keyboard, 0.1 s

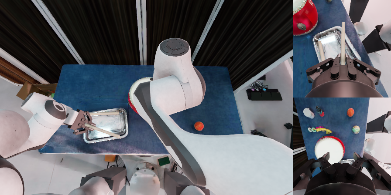R 67 595 240, 0 100 0, -3 0 -100, 85. L -303 799 150, 48 86 -16, -33 1 -95, 16. Camera 873, 0 93 38, 100 0 0

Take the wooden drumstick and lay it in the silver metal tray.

R> d2 x1 L> f3 s1 x16
